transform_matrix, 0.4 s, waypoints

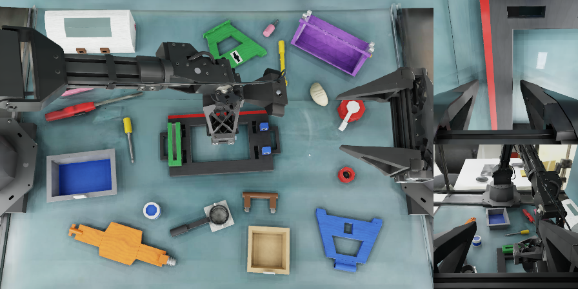R 8 -178 299, 2 100 0, 100 -2 2, 65. L 111 -6 18, 1 -1 -100, -100 -6 -1, 43. Camera -155 2 783, 26 0 -97, 1 -100 0
right matrix: -0.022 0.999 0.024 0.008 0.001 -0.024 1.000 -0.178 1.000 0.022 -0.001 0.299; gripper: 0.065
left matrix: 0.062 -0.998 0.006 0.111 -0.998 -0.062 -0.013 -0.006 0.013 -0.005 -1.000 0.018; gripper: 0.043

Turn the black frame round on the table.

right matrix: -0.023 0.999 0.023 0.007 0.001 -0.023 1.000 -0.178 1.000 0.023 0.000 0.299
left matrix: 0.061 -0.998 -0.001 0.110 -0.998 -0.061 0.005 -0.005 -0.005 0.001 -1.000 0.016
